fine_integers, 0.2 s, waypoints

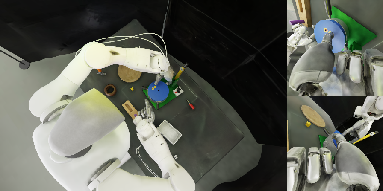R 359 6 97, 43 90 -2, -1 3 100, 31, tips -50 -76 199, -46 -114 198, -27 -77 97, -7 -79 92, 11 -87 82. L 516 32 115, -27 16 -95, 83 -47 -31, 62, tips -55 58 198, -56 132 198, -27 78 99, -5 79 94, 13 85 84. Camera 222 -158 1119, 14 19 -97, 75 -66 -2
35912,571,9651,4215,19963,19451,3118,-5011,-7569,19856,-4648,-11413,19794,-2722,-7694,9656,-744,-7932,9159,1121,-8659,8153,51581,3196,11517,-24668,-14432,2229,6224,-5544,5840,19779,-5589,13226,19816,-2659,7805,9856,-543,7947,9360,1252,8543,8409

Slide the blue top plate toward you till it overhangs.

35890,558,9628,4205,19961,19449,3359,-5009,-7572,19855,-4642,-11396,19789,-2722,-7694,9656,-744,-7932,9159,1121,-8659,8153,50811,3341,11521,-24694,-14449,2268,6414,-5542,5843,19779,-5578,13199,19815,-2659,7805,9856,-543,7946,9361,1252,8543,8409
